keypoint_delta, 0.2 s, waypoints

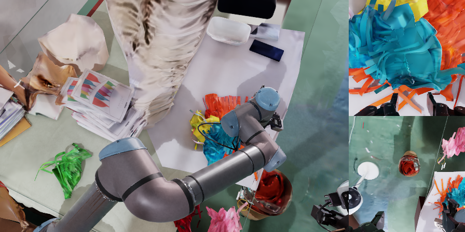R 406 830 171, 17 87 47, -95 1 31, 88. L 290 1180 533, 0 100 0, 54 0 84, 47. Camera 1255, 0 88 47, 100 0 0

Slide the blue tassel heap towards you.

L497522503503500503498500496
